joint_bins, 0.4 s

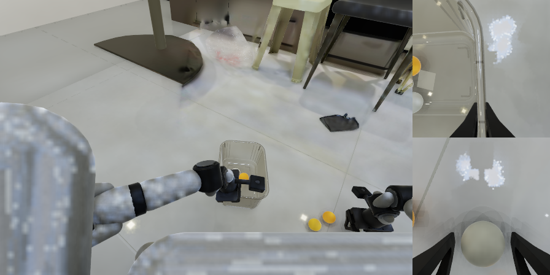R joints 12 54 2 -88 42 60 -8, 328 -460 22, 8 -1 -100, -10 -99 0, 58. L joints -20 30 -64 -107 -27 43 -49, 391 -38 118, 4 -35 -94, -98 15 -10, 7. Torso joints 18. Base. Camera 63 58 744, 69 0 -72, 0 -100 0

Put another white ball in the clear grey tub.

122 124 123 137 123 124 123 125 128 128 128 128 128 128 128 7 128 128 128 128
